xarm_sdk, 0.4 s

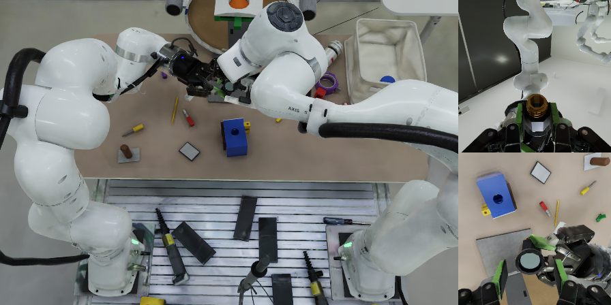R 355 33 304, 19 31 -93, 5 94 32, 60. L 365 49 263, -56 -82 6, 82 -57 -2, 33. Camera -245 18 1165, 42 2 -91, 2 -100 -1
right.set_servo_cartesian([354.5, 33.1, 304.1, 160.9, 9.2, 173.7])
right.set_gripper_position(580)
left.set_servo_cartesian([364.8, 49.5, 263.2, -18.9, 86.4, -143.3])
left.set_gripper_position(320)

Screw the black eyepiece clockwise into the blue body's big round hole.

right.set_servo_cartesian([357.2, 37.5, 292.0, 160.5, 9.6, 173.6])
right.set_gripper_position(587)
left.set_servo_cartesian([364.9, 49.6, 263.2, -19.2, 86.3, -143.6])
left.set_gripper_position(0)
